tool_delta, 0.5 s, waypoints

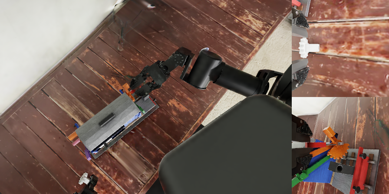R -44 768 248, -69 67 -29, 60 31 -74, 11. L -252 885 -149, -23 96 17, -59 0 -81, 45. Camera 953, 0 96 27, 100 0 0

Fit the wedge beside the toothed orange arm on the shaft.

R502499502501500499489 L500500500500500500501
